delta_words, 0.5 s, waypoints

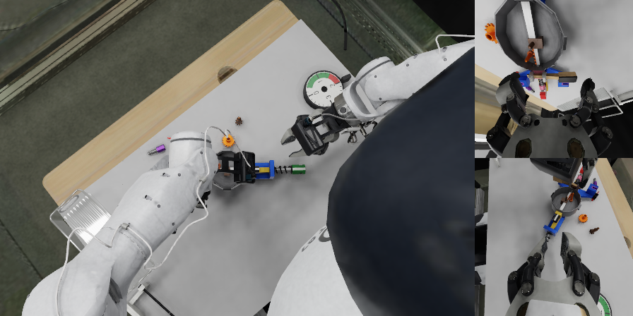R 117 964 201, -71 57 -40, -49 0 87, 27. L -83 1004 133, 1 100 0, 2 0 -100, 108. Camera 1082, 0 98 18, 100 0 0

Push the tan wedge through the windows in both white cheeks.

R right 0 close 1 L left 3 down 8 tipleft 1
